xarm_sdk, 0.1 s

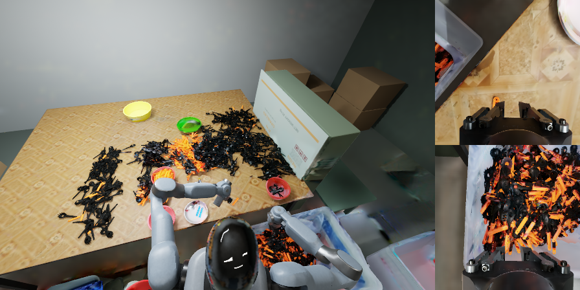R 368 -339 5, 3 -10 -99, -94 -34 1, 24. L 527 -25 85, 25 -15 -96, 51 86 -1, 23. Camera -109 45 1310, 70 2 -71, 7 -100 3
right.set_servo_cartesian([368.0, -339.4, 5.1, 179.5, -5.8, -70.1])
right.set_gripper_position(198)
left.set_servo_cartesian([526.6, -24.9, 85.1, -179.6, 17.0, 149.6])
left.set_gripper_position(189)

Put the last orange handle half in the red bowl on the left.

right.set_servo_cartesian([368.2, -339.3, 5.3, 179.4, -5.8, -70.1])
right.set_gripper_position(200)
left.set_servo_cartesian([540.5, -46.7, 86.4, -180.0, 17.4, 147.5])
left.set_gripper_position(197)
